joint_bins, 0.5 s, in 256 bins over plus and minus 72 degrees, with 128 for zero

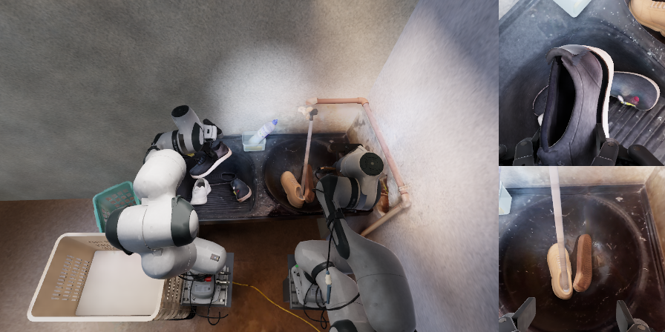R joints -1 -63 -9 -164 -6 128 -5, 348 -302 261, 46 0 -89, 0 -100 0, 89. L joints -15 -16 18 -138 -7 127 51, 473 246 167, 9 -19 -98, -70 -71 7, 57. Camera -184 33 1157, 52 2 -85, 3 -100 0

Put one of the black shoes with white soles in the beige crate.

128 128 128 128 128 128 128 255 157 109 130 120 144 120 98 50
